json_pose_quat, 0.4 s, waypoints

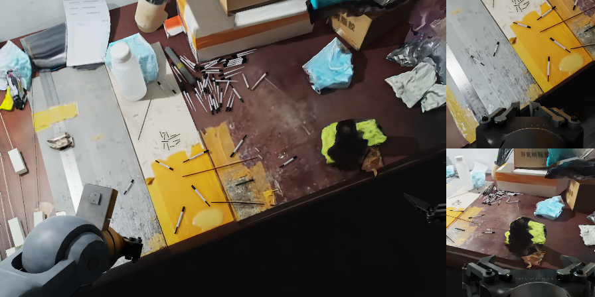R 300 -328 140, 78 23 -59, 27 -96 -2, 103. L 397 216 87, 20 -17 -96, -55 -83 3, 17. Camera 162 125 944, 38 -15 -92, -36 -93 0
{"right": {"position": [0.300, -0.328, 0.140], "rotation": [0.072, -0.883, -0.114, -0.449], "gripper": 0.103}, "left": {"position": [0.397, 0.216, 0.087], "rotation": [0.054, 0.949, -0.284, 0.122], "gripper": 0.017}}

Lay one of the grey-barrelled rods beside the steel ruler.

{"left": {"position": [0.422, 0.137, 0.044], "rotation": [-0.003, 0.944, -0.329, 0.001], "gripper": 0.016}}
